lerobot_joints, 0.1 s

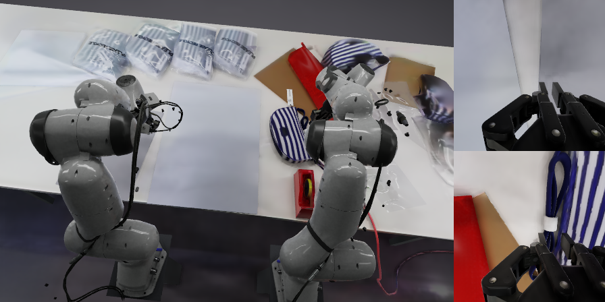R joints 4 40 -21 -92 31 116 -52, 638 -392 76, -11 29 -95, -33 89 31, 32. L joints -1 19 9 -131 -7 151 22, 532 383 57, 2 0 -100, 15 99 0, 17. Camera -105 -14 1126, 47 2 -88, 9 -100 2
{"right_j1.pos": 4.1, "right_j2.pos": 40.0, "right_j3.pos": -21.0, "right_j4.pos": -92.2, "right_j5.pos": 31.4, "right_j6.pos": 115.7, "right_j7.pos": -52.4, "right_grip.pos": 36, "left_j1.pos": -1.0, "left_j2.pos": 19.0, "left_j3.pos": 9.4, "left_j4.pos": -130.9, "left_j5.pos": -7.1, "left_j6.pos": 150.9, "left_j7.pos": 21.6, "left_grip.pos": 19}

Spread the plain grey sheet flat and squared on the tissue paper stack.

{"right_j1.pos": 4.1, "right_j2.pos": 40.0, "right_j3.pos": -21.0, "right_j4.pos": -92.2, "right_j5.pos": 31.4, "right_j6.pos": 115.7, "right_j7.pos": -52.4, "right_grip.pos": 36, "left_j1.pos": -1.7, "left_j2.pos": 26.1, "left_j3.pos": 9.1, "left_j4.pos": -119.5, "left_j5.pos": -6.7, "left_j6.pos": 145.0, "left_j7.pos": 18.3, "left_grip.pos": 20}
